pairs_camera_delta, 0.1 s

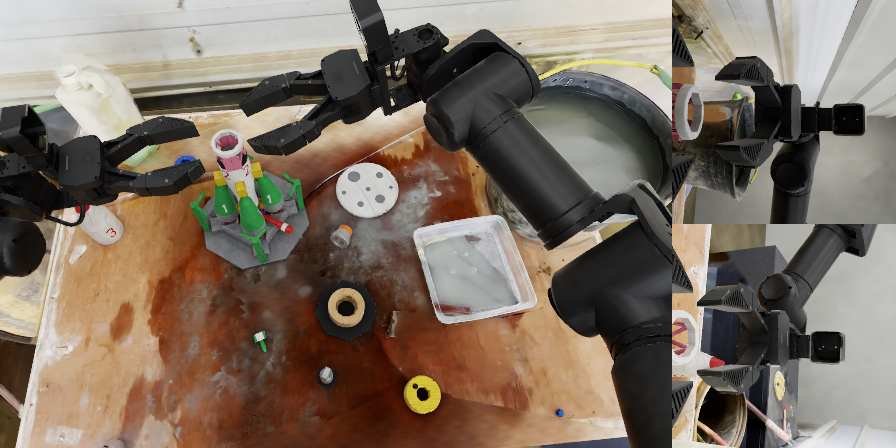R -118 -136 614, -93 34 12, -26 -86 44, 61. L -200 -108 624, 97 -24 10, 25 86 -44, 62. Camera 761, 0 -44 -90

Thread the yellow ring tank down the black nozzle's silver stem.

R: position x=+18 y=+4 z=-2 rotation rx=+1.5 ry=+0.7 rz=-2.0 grip=+20 | L: position x=-19 y=+22 z=-5 rotation rx=+1.8 ry=-3.0 rz=+3.0 grip=+10
